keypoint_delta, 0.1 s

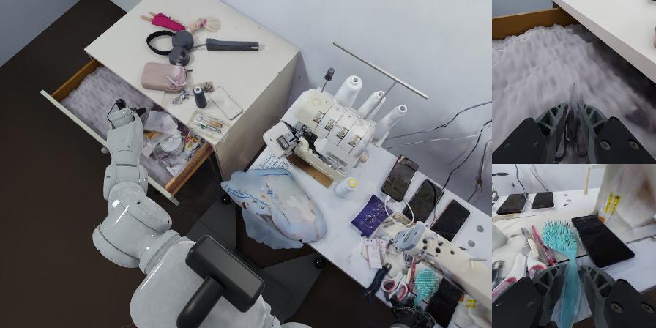R 533 1032 -136, 64 64 43, 56 0 -83, 25. L -508 1180 613, -28 77 58, 90 0 43, 15. Camera 1044, 0 95 31, 100 0 0

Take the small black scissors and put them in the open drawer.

R500500500503500497498500504 L500500500487501493514501506
